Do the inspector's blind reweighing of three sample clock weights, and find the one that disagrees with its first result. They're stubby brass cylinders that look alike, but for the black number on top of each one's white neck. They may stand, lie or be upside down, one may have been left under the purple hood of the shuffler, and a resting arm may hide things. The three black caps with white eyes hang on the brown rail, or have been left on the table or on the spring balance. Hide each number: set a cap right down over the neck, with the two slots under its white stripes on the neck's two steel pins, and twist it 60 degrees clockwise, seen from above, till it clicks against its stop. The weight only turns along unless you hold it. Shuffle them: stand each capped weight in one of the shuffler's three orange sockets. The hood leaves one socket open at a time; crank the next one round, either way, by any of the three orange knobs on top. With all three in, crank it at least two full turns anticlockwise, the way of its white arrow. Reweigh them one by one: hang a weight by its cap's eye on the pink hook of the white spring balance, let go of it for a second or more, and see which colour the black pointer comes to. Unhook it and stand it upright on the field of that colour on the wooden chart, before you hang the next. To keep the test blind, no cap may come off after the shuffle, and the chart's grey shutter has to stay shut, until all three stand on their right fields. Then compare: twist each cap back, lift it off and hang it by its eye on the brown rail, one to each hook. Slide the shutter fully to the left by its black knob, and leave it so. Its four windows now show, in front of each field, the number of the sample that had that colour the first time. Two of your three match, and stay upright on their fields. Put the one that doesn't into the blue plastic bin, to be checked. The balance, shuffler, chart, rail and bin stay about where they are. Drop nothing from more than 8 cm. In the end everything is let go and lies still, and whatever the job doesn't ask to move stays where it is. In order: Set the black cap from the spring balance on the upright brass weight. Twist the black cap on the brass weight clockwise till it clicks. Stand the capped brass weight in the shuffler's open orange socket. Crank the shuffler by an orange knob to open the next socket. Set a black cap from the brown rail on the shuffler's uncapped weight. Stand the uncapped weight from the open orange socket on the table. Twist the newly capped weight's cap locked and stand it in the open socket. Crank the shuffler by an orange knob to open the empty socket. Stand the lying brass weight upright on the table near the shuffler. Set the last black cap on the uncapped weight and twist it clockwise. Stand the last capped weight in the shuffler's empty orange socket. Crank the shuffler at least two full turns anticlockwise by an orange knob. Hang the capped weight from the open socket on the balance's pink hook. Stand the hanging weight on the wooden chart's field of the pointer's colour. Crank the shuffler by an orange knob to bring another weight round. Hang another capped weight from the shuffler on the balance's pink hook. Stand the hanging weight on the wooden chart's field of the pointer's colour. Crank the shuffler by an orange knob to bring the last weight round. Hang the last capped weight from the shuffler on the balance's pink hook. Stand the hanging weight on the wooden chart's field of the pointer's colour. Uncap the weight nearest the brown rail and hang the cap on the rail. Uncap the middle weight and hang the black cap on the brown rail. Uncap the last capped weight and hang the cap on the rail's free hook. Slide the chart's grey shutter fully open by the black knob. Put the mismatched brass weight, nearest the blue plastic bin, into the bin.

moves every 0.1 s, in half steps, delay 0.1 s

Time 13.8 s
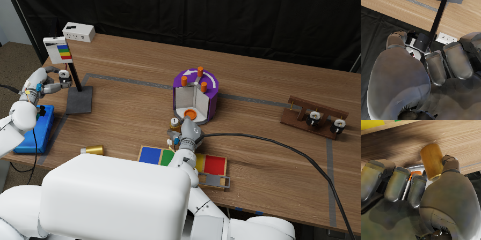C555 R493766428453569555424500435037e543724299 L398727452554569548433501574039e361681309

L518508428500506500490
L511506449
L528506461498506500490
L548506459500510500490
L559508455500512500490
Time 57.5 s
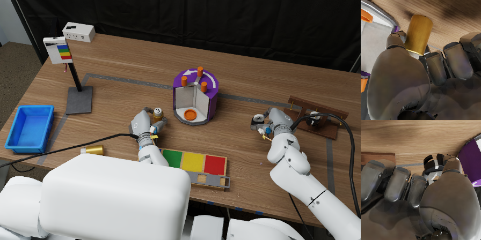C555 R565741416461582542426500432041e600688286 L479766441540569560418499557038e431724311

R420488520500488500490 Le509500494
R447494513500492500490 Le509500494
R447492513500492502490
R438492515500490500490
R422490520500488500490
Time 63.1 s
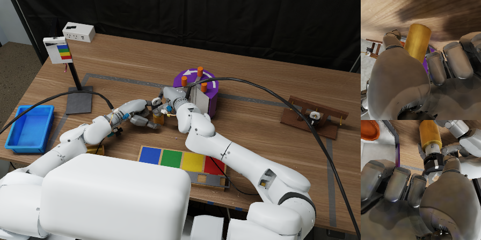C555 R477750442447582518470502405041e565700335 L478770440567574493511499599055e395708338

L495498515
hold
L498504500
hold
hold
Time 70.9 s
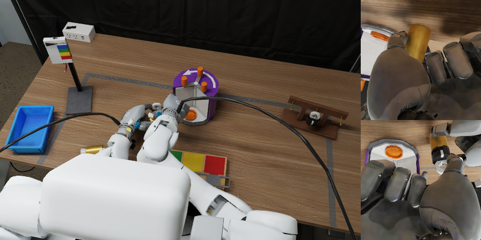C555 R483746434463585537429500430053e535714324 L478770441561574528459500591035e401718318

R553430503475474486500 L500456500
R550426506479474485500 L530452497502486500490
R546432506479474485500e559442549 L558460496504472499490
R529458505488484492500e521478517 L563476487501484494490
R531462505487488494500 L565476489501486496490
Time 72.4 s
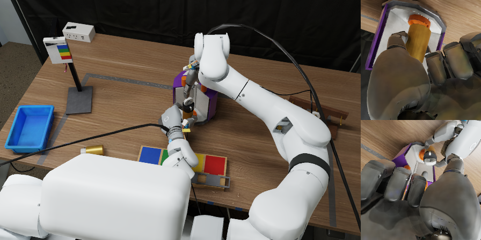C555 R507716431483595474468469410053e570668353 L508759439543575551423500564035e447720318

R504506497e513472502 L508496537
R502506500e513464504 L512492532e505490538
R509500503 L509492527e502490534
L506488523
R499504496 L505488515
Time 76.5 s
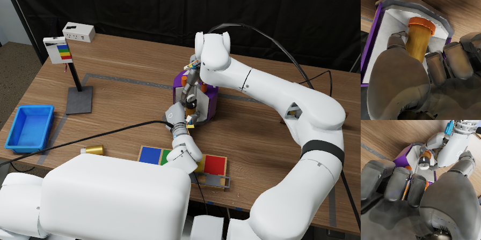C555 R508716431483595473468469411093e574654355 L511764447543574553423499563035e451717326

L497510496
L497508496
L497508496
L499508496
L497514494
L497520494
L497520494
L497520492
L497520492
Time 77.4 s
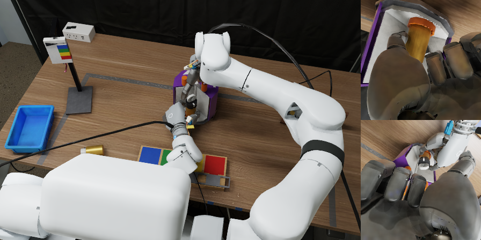C555 R508716431483595473468469411093e574654355 L511764447543573553423499564035e451717326

L497518492
L497518492494500501490
L497520492494500501490
L497518492
L497518492
L497520492
L497520492
L497518492
L497518492
L497520492
L497520492
L497508492
L495498495494500501490
L495500497
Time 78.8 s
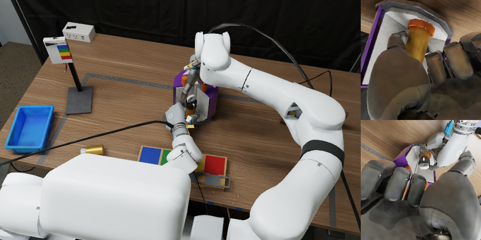C555 R508716431483595473468469411093e574654355 L511765446543574552423500564035e451717326

L498504498
L500510498
L500512498
L500508498
L500506498
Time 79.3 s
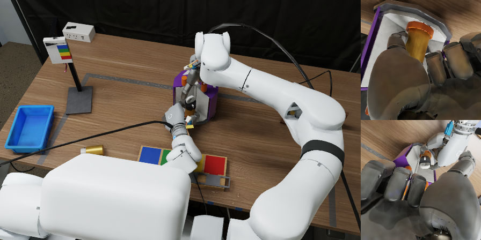C555 R508716431483595473468469411093e574654355 L510766446543574552423500564035e451717326

L500506498
L499506496
L499506496
L500504498
L500504498
L500504498
L500504498
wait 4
L500502498500500500516
L500502498500500500516
L500502498500500500514
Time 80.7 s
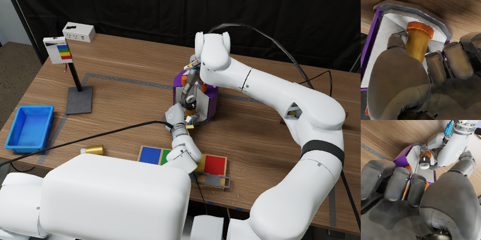C555 R508716431483595473468469411093e574654355 L510767446543575551423501563039e451717326

L500494502
L501490506
L501490506
L499492504
L483482483
L465472459
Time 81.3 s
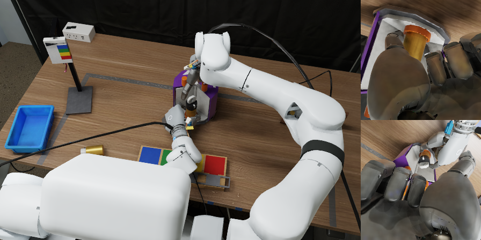C555 R508716431483595473468469411093e574654355 L510766446542575551423500563045e450717325

L471484460
L472486456
L465476451
Re502484500 L471484460
R503526504e502496500 L460492470498508500500
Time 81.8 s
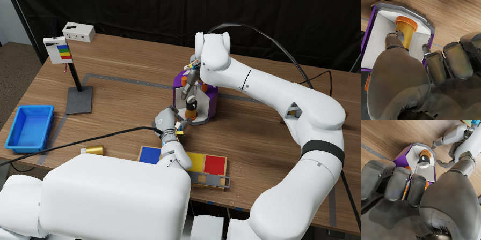C555 R508716431483595473468468411093e574654355 L501760436542574552422500563045e440722315

R508548509 L443492473498514500500
R509568503 L423490477500514502500
R504554499 L448494483500510500500
R514526498 L450494482500510500500
R524506500 L443492477500514500500
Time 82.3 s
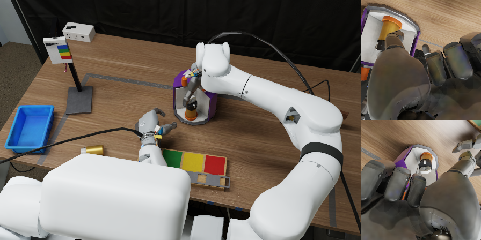C555 R510726432484595473468469411093e574657354 L488759430547575546429500571045e421724310

R531502501 L423492477500516502500
R518500501 L446494483500510502500
R517500505 L446494483500510502500
R522500510 L443494477500514498500
R529502515 L419496478500514502500
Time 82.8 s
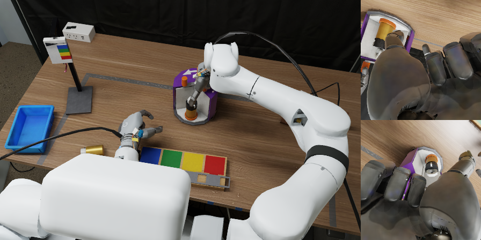C555 R515726433484595473469469410093e578657352 L475757425553575540439501579045e402720304

R525502514 L442498484500510502500
R519502517 L444498483500510502500
R514500522 L439498478500514500500
R517500527 L421500477500514502500
R512500520 L440502484501510504500
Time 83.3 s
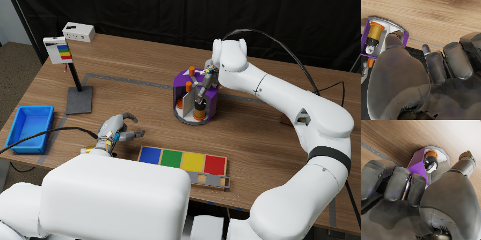C555 R521727437484595473468469411093e578657351 L460756420557575534449500586045e384711297

R506498523 L440504484499510504500
R501498530 L435506477498514500500
R502498536 L419508478501514504500
R502498526 L438508484499508504500
R494498523 L440510484498510502500
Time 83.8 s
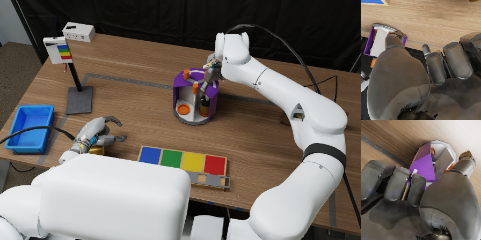C555 R523727444484595473468469411093e575656353 L445756416560575527459500591045e372699292

R487498529 L437510478498514500500
R483498533 L419518478499514504500
R490498524 L440514484499508504500
R491498516 L440514484498508502500e478466504
R490498512 L437512478500514500500e479464508
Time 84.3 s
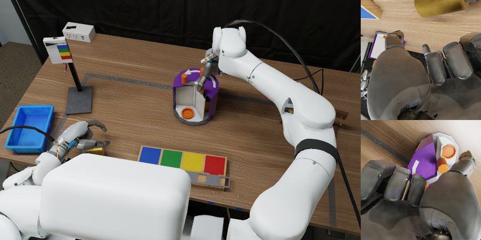C555 R522727450484595473468469411093e570656356 L432758411562576520469500595045e366690290

R486498513 L421520477499514504500
R487498508 L440518484499510504500
R491498506 L443514486498510502500
R494498503 L436514481498514500500
R494498503 L428516482498512502500
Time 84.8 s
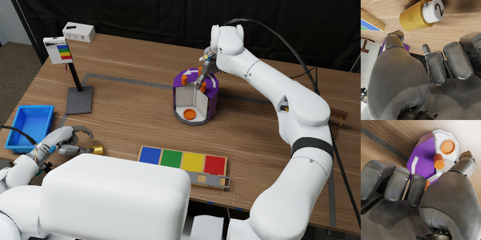C555 R521727451484595473467469411093e568655357 L418761405564576512481500598045e362684293

R494498501 L443512490500508502500
R496482499 L473506497
R500468498 L490504500
R502464498
R504470497
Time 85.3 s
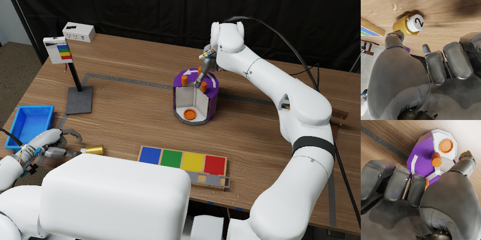C555 R520723451484595473468469411093e568654357 L409762404564576509486500599045e362684296

R502478498
R502480498
R502482498
R502482498
R502484498
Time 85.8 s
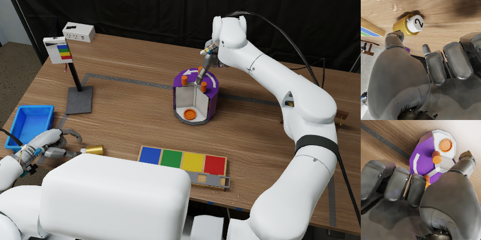C555 R521718450484595473468469411093e569651357 L409762403564576509486500599045e362684296

R502486500
R500490500
R500496500
hold
hold
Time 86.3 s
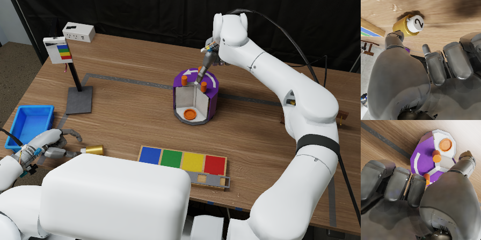C555 R521716450484595473468469411093e570650357 L409762403564576509486500599045e362684296

hold
L516514501500500500511
L529526501500500500511
L533528502500500500505
L529520503
L517508505
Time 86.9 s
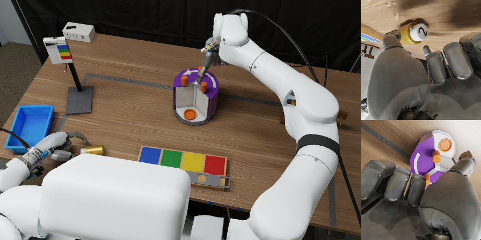C555 R521716450484595473468469411093e570650357 L413767403563577508487500599055e363687296

L513508504
L511510504
L511512502
L509512503
L509512503
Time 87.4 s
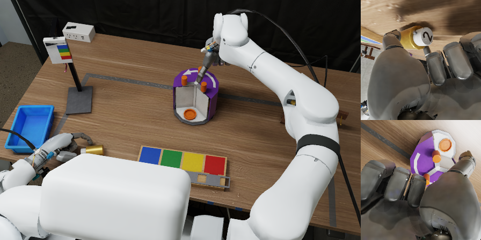C555 R521716450484595473468469411093e570650357 L416770404563577508487500599055e365690297

L509512505
L507510505
L503504504
hold
hold
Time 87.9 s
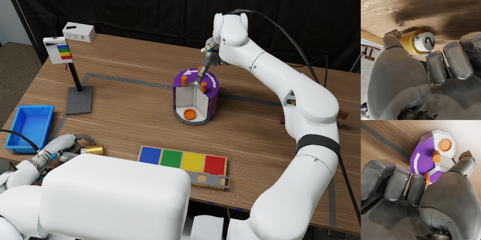C555 R521716450484595473468469411093e571650356 L418772404563577508487500599055e366691298

hold
R523498480506510501460 L498500502500498500460
R546496462513520502460 L500500500500498500460
R553500452513520504485 L502500500500500498466
R549508455513518504500 L502500500500500498465
R554512460513520504500 L500500500500500500465
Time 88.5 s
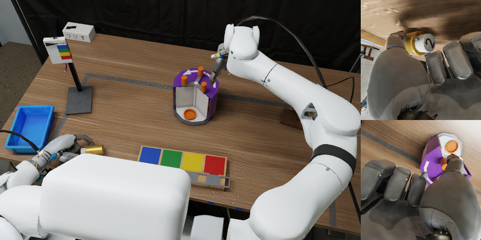C555 R531715444479596483456476413053e582653349 L418772404564577509486500599037e366691298

R549514465511518502500
R549516469513520502500 L500482500
R556518472515522504500 L500466500
R552520473511520504500 L500460502
R552522473511520504500 L509472507509508507490
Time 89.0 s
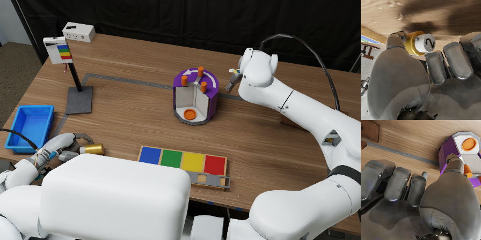C555 R546718437475597500441485421053e593660337 L418769404564577509486500599037e365689297

R557524476513522504500 L518484509516516511490
R553524477511520504500 L520484511516516509490
R551524477511518504500 L517484515516516511490
R557524478513522504500 L517486515517518513490
R555526478511522504500 L517484515514516510490
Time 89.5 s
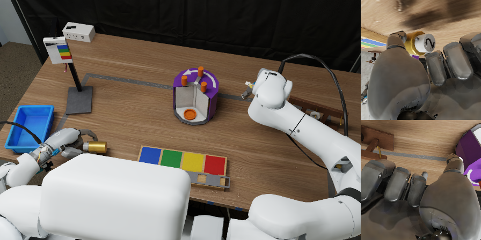C555 R560722433474595517427492432053e598670325 L422766405556582510500488599037e364688300

R553526477511520504500 L517482517516516509490
R561524477513524504500 L519484515519520513490
R557526476511524502500e464610443 L519486515516516511490
R552534471509524505500e458600446 L517484517516516511490
R560540469512526508500e465582441 L521484515518518511490
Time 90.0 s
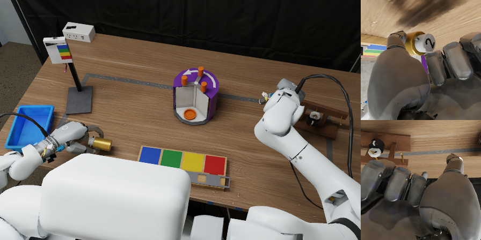C555 R575725429477591534416499445053e596687312 L426764408549586513517475595037e364688306

R560538471509524507500 L519484515516516509490
R559528476511522504500 L517486515514516512490
R565526478513524504500 L519486515517518513490
R559528478511522504500 L519482515516516509490
R559530478511522504500e450556458 L523482514516518509490
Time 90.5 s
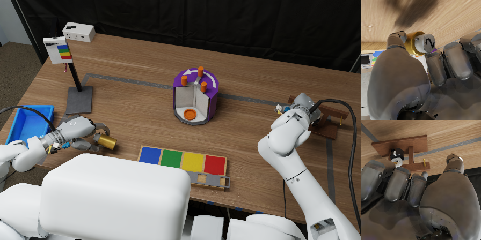C555 R590731424482586548407501464053e588702300 L430762411541589519535466587037e364687311

R565530478513524506500e440560460 L523486514518520511490
R559536478509522507500 L519484515516516509490
R564534483511522504500 L517484515516514509490
R567532488513524504500 L521486515517518513490
R561538487511522504500 L523486514516518511490
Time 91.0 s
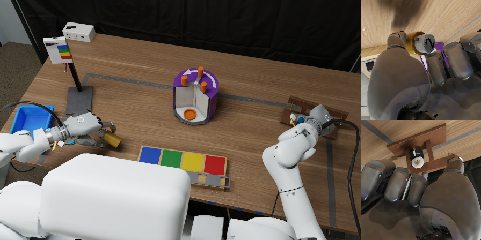C555 R605736421490578561402502482053e575713293 L434760413534591525552459575037e365687316

R558542496509520505500e435534501 L521484515516516509490
R560546504511520504500e436530515 L520486513516516509490
R562552507511522506500 L522486512516518509490
R541532503507514505500 L516486509509512505490
R514512500 L519486513514514508490
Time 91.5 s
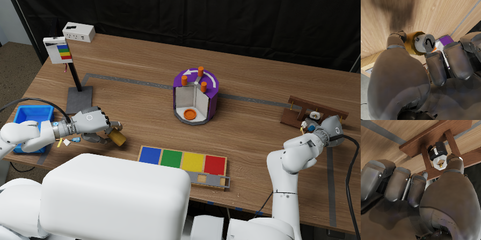C555 R619745421499572570400500499053e562720294 L439759416530590532566456561037e366686322

L523490514521522517490
L531486517523526516490
L534482520523526516490
L534484520523524516490
L536484518523526516490
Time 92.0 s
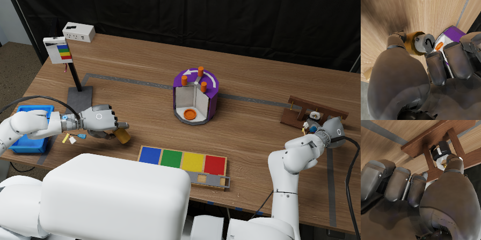C555 R621746421500571570400499501053e561720295 L444758419523588543583459539037e368686328

L535488516523526516490
L536488518523526514490
L535490516523526514490
L536492518525526516490
L536492518525526516490
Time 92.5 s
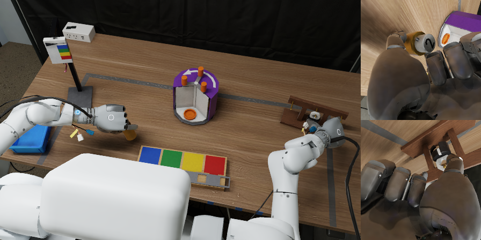C555 R620746421500571570400499501053e561720295 L450758423520581555595469511037e371686335

Re490502504 L537492516523526516490
Re489504504 L535492516523526516490
L535492516523526516490
L535494516523526516490
L535494514521526515490
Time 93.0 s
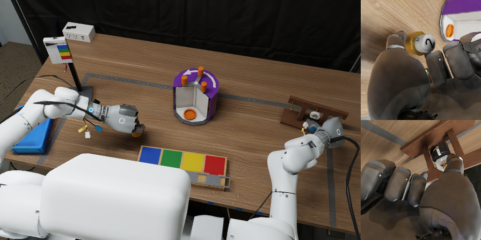C555 R620746421499571570400499501053e560721295 L457758427521572566598487483037e374686342

L526494510514516508490
L517500507509510505490
L511508504507508505490e502490514
L513508504505506503490e502490514
L505510507507506505490
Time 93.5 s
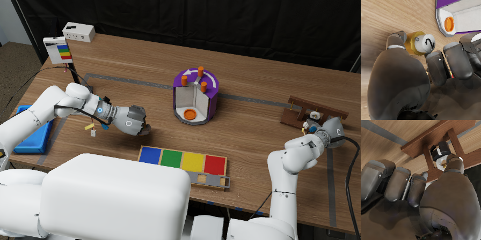C555 R620746421500571570400499501053e560721295 L462759428525566571595496470037e377685346

L504510510507506505490
L507510505505506503490
L507504505504504501490
L505500503
hold
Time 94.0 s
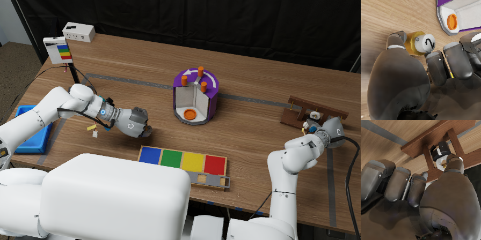C555 R620746421500571570400499501053e560721296 L463762429526564572594500466037e378685347

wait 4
R499516516500498500500 L499504504497500496490
R499528529 L497508505495500495490
R499532527498496500500 L492510503495500495490
R498526523 L494508503495500495490
R498514513 L496504503
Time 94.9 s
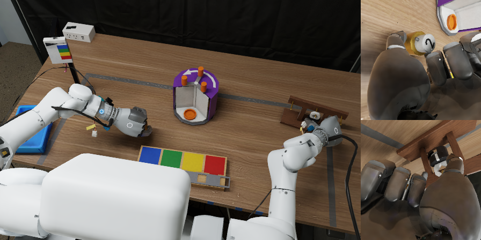C555 R621751426499571570400499499053e559720298 L463763430528565571594496466037e379686348

R496510513 L498504502e497488509
R494512513 Le495484509
R494514513 L494506501
R496512513 L494506501
R496512513 L498506500
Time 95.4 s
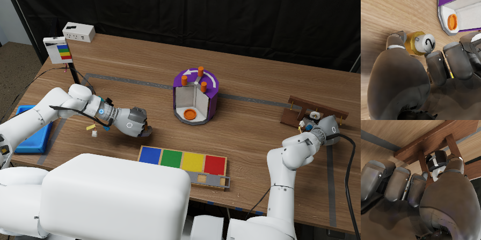C555 R621754428499572570400499499053e559720301 L463764430529565570594495466037e379685349

R496512513 L498504500
R496510511 L498504500
R497506507
R496502503 Le497490505
R496502501 Le497490505
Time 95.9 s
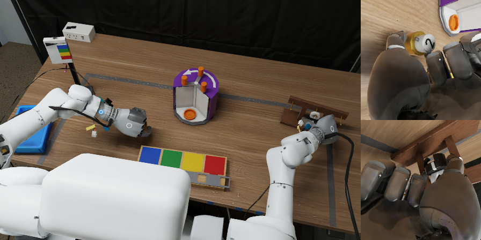C555 R621756430499572570400499499053e558720303 L463764430529565570594495466037e379685349

R496500501 L496502499
R496500501
hold
hold
hold
